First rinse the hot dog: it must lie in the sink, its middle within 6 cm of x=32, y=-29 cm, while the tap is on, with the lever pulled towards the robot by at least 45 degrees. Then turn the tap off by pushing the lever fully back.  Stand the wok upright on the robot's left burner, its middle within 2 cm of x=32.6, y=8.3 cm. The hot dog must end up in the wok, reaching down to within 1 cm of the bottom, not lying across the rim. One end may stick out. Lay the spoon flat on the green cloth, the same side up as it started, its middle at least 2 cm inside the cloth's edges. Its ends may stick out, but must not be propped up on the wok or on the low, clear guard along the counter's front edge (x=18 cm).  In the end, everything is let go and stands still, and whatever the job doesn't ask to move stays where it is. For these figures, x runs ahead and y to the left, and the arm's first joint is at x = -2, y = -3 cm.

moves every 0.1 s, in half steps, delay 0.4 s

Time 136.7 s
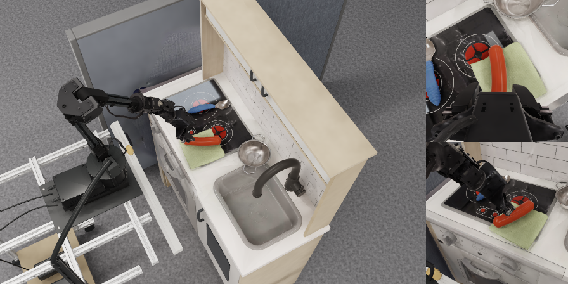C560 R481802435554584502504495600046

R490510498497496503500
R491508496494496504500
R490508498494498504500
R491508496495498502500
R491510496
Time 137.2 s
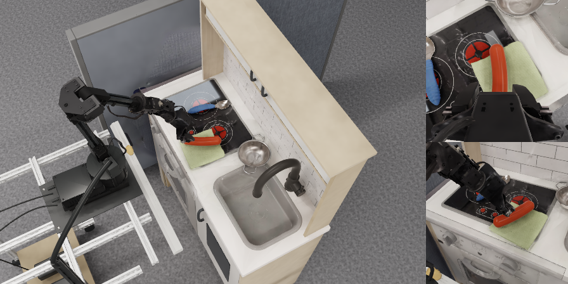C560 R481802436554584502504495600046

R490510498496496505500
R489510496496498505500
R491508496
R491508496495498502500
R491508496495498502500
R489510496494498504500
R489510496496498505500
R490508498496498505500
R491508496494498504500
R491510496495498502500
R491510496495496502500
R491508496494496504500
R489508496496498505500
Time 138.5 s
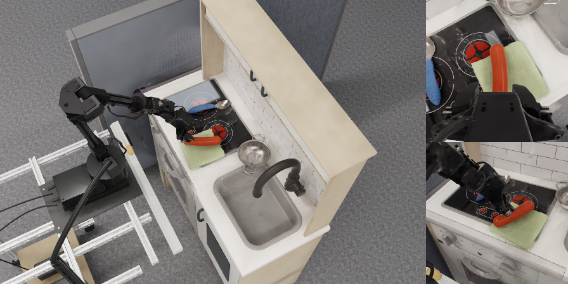C560 R481802436554584503504494600046

R491508496
R491508496495498502500
R491510496495498502500
R495522496494498504500
R498534495494496504500
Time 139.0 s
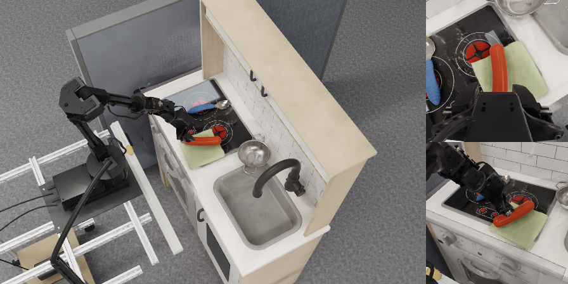C560 R481802436554584502504495600046

R502552494496496505500
R505564491496498505500
R499552487493500508500
R494534487491500507500
R496514494497500503460
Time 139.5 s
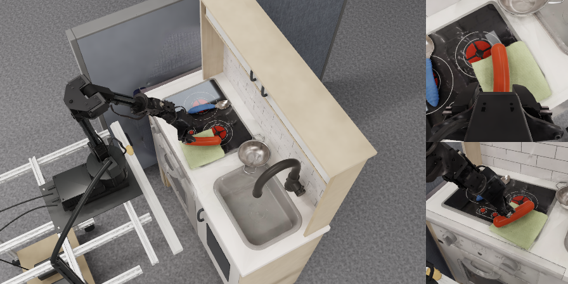C560 R482805437554584504502494600046

R493510495497498503460
R493506495497498503468
R493508495497500503473
R493508495497500503473
R491506495495498502473
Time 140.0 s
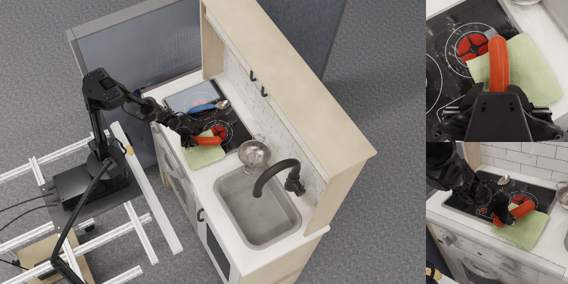C560 R483813436553585503502496600030

R493492495
R493478495
R494462498
R496446499
R499458497
R501478498
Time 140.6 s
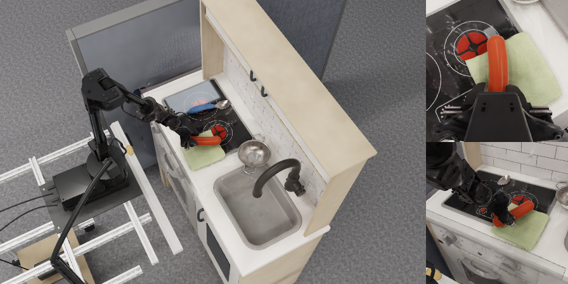C560 R483812435551586502501497600027

R497496497
R495500496
R495502496
R495502496
R495504496
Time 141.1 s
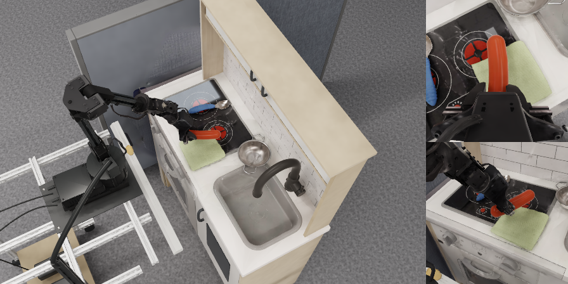C560 R483804435552586503501496600027

R495502496
R495504496
R495504496
R495504496
R495502496
R495504496
R497504497
R495504496
R495504496
R495504496
R495504496
R495504496
R496502499
R496502499
hold
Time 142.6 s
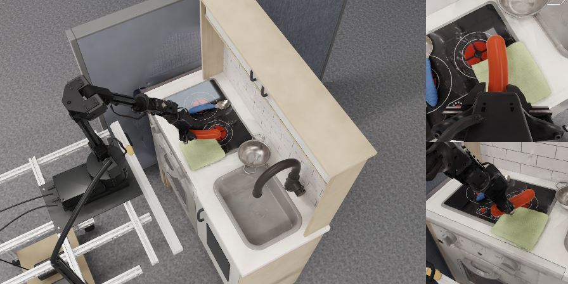C560 R483804435552586502501496600027

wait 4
R518498475500494500490
R538496450500488500490
R558492428504492500490
R549492433503500499490
R548490437503504497490
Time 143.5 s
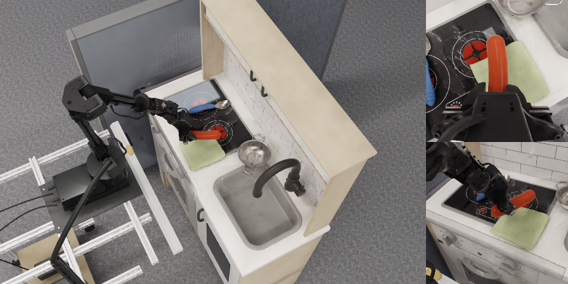C560 R483804435551586502499499600027

R546492441503496497490
R555490429503496497490
R550494431501500498490
R563492413501496498490
R573498399500488500490
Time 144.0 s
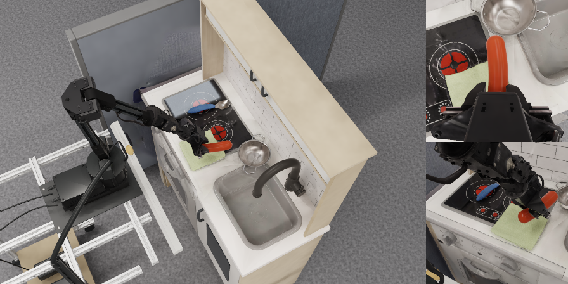C560 R492802422550586508485500599027

R579504387502492501490
R559536407501496503490
R542562428501500503490
R523590457
R516602474500504504490
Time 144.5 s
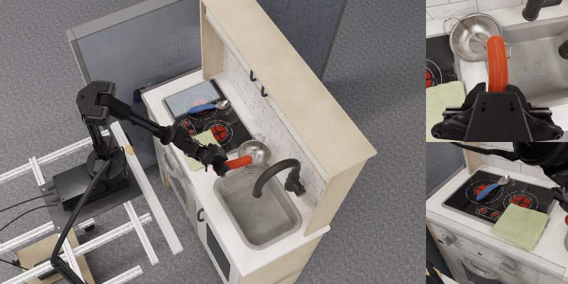C560 R507799405551585514471502596027

R516604480500506504490
R519598484500504504490
R518580486500504504490
R515568489
R508544490
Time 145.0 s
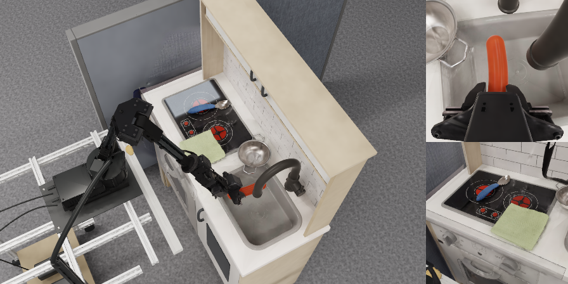C560 R516815394550585517468501595027

R503526493
R500512494497502501516
R501506492497502501516
R498506493499500502513
R500504494
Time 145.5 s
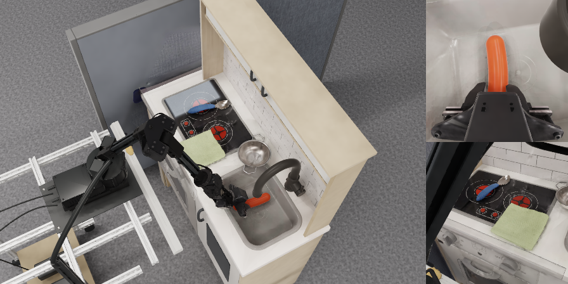C560 R521830392549585517469499595027

R498504495
R498504495
R498504495
R498504495
R498504495
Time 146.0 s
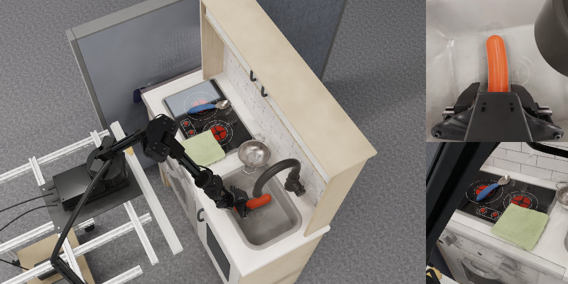C560 R521831391549585517469500595041

R498504495
R498504495
R498504495
R498504495
R499502497
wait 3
R491478501
R483454504
R476420508
R470396512
R475378514499502497500
R484368515
R491378514500516494500
R495394509505532493500
R497416507506542496500
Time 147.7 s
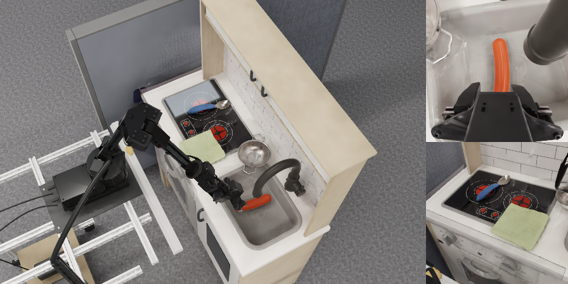C560 R516816392548586515470500595041

R498426510507548498500
R501428509508550497500
R505426510506550496500
R505426508506550496500
R505426510508550497500
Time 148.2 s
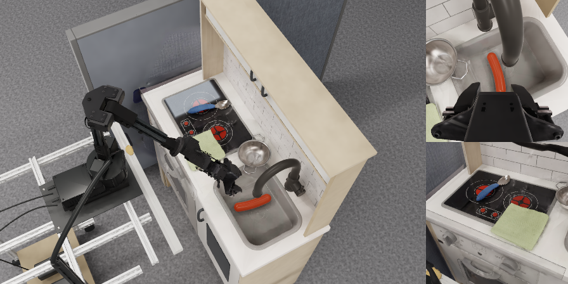C560 R514792391551586504500495600041

R503426510508550497500
R503426508508550497500
R507434505508548497500
R513440501507546498500
R535464477509536499500
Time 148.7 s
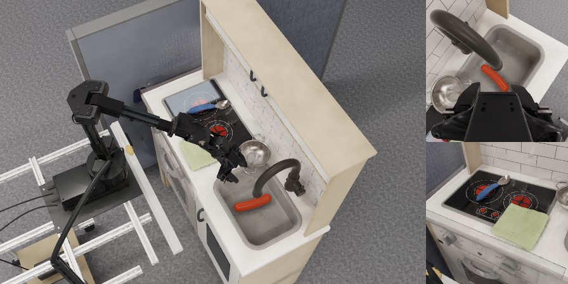C560 R514775390549586485549487586041

R558488456511524498500
R576518429515520501500
R584532410515518501500
R580548430523510500500
R574558458532502499500
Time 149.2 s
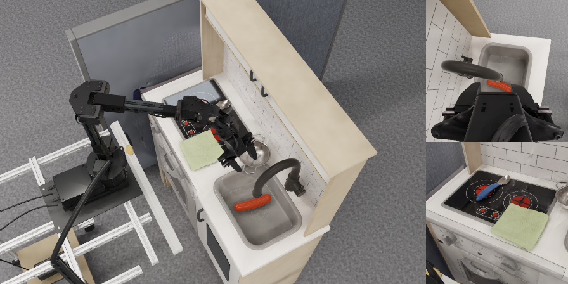C560 R520760387544586473576480561041

R566572502543494499500
R560580534551488496500
R556584549555484495500
R555582551553484495500
R551580545544486496500
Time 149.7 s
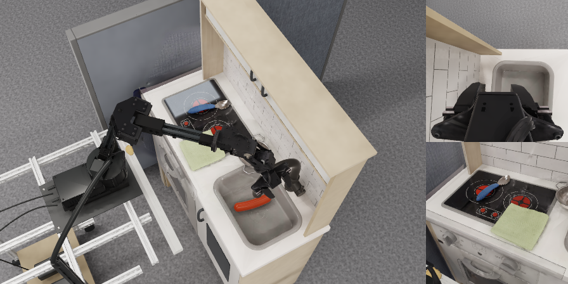C560 R540767373545588489580465549041

R543578538537488497500
R528570528522492500500
R514562518507498503500
R508538514
R506518511
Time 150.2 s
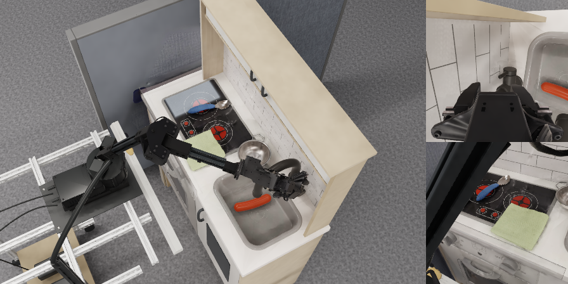C560 R554785384549581532571441539041

R503506510
R503500508
R502498505
R502498507
R502498507
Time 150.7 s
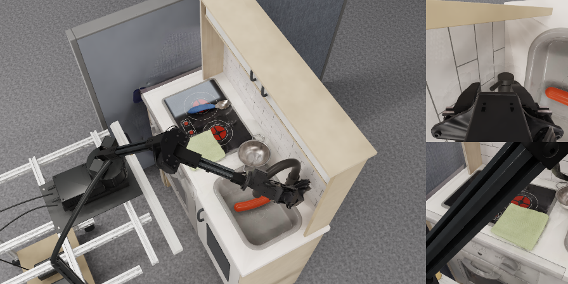C560 R556796385547580538572441535041

R502498505
R502498505
R502498507
R503498508
R502498507
R502498507
R502498507
R502498507
R502498507
R502498507
R502498507
R502500505
R500498504
R501498503
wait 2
R500510504
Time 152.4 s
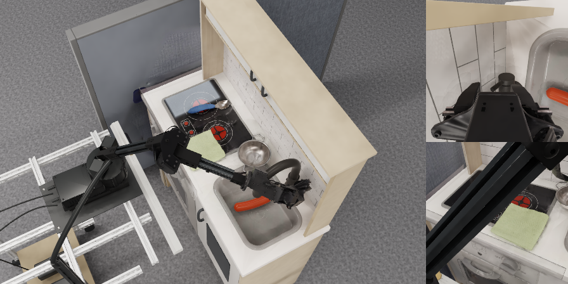C560 R557796385548579538572440535041

R502520507
R502534511
R501544513
R492544505506496496500
R482536495511496489500
R476526484515500484500
R472522479518500481500
R469526473522498476500
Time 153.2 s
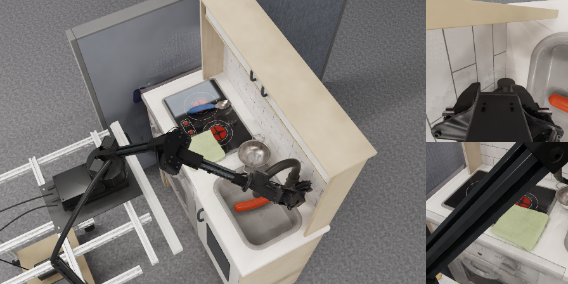C560 R558800387550577539569437536041

R471532474524498471500
R471538474526500471500
R471540474525500473500
R479526481515502489500
R487510489508504501500
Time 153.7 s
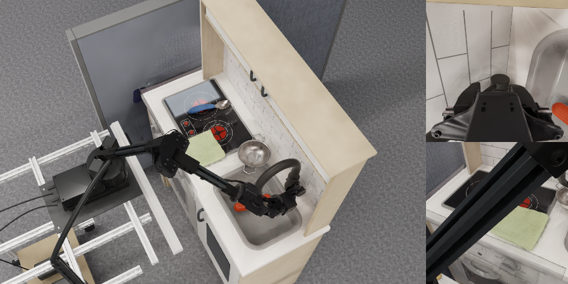C560 R555804387563557552549418530042

R494498498
R496496500
R496496499
R495502496
R497502497
